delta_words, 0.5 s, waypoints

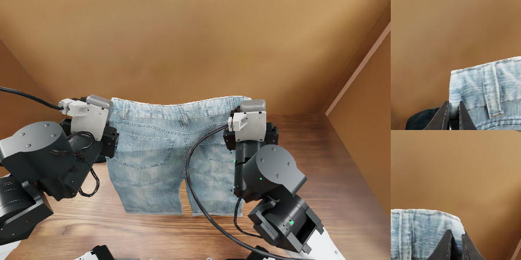R 117 303 310, 16 -14 98, 95 -24 -19, 9. L -214 309 307, 6 13 99, 92 38 -10, 9. Camera 838, -2 77 64, 100 3 0

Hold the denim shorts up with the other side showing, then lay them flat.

R right 6 up 23 near 36 tipaway 4 ccw 4 tipleft 3 close 9 L left 9 up 26 near 36 tipaway 3 cw 3 tipright 3 close 9
